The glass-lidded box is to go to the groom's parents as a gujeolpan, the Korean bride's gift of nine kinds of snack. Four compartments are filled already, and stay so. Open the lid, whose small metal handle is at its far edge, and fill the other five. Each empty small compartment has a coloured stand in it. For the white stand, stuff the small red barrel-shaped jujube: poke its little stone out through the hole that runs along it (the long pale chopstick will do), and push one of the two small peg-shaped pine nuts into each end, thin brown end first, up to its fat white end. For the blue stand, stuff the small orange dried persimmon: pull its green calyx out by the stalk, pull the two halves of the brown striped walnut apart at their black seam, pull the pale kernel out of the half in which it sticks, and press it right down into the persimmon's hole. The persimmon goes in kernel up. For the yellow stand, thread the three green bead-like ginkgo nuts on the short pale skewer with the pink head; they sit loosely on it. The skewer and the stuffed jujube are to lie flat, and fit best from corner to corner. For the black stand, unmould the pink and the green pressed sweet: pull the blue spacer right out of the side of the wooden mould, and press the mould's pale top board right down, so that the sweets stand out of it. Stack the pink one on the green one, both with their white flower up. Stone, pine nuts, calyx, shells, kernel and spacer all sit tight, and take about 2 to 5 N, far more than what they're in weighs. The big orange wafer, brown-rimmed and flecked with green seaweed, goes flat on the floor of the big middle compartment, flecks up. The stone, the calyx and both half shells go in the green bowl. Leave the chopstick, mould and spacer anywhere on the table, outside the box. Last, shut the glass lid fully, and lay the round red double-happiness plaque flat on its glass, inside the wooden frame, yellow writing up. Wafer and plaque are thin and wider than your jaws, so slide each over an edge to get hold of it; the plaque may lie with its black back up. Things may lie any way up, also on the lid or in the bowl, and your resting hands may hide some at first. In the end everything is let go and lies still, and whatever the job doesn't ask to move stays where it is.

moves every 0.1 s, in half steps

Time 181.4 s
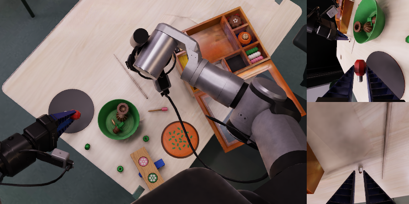C574 R490773359488596524411500454019e555696301 L446757312566546560482587454026e428700213

R496514499
R494512500
R496512501
R496510499
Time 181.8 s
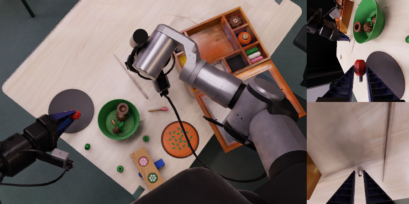C574 R490775359487596524411500454019e553696300 L446757312566546560482587454026e428700213

R499506497500498500481
R497502497500498500481
R497502497500498500491
R499502497500500500491
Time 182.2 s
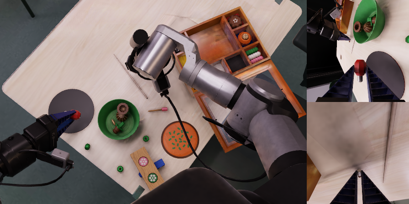C574 R490776359487596524412500453010e553696300 L446757312566546560482587454026e428700213

R499502497500500500491
hold
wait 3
R499478497
R499454496
